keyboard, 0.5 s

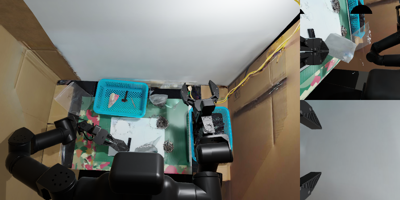R 206 951 396, -10 24 97, 99 -1 10, 108. L -134 1189 111, 87 30 -39, -41 0 -91, 1. Camera 1229, -1 95 30, 100 1 0

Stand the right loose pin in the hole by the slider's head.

L> d1 f5 x1
